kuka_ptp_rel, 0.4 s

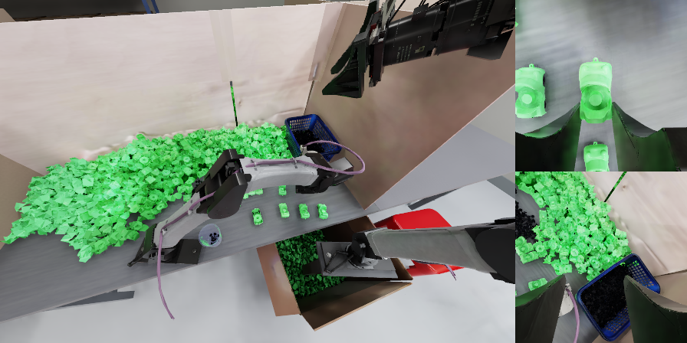R joints 14 77 110 -62 -37 -42, 287 -153 439, 53 76 -39, 84 -40 36, 60. L joints -70 144 126 -57 -35 -67, 246 -168 45, 62 -1 -78, 2 -100 2, 31. Camera -75 -1 569, 61 3 -79, 3 -100 -2

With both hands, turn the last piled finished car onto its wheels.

R: PTP_REL {A1 -0.08, A2 0.12, A3 0.16, A4 -0.09, A5 -0.06, A6 -0.05}
R: GRIP(60.7)
L: PTP_REL {A1 0.08, A2 0.01, A3 0.07, A4 -0.14, A5 0.16, A6 0.05}
L: GRIP(0.0)
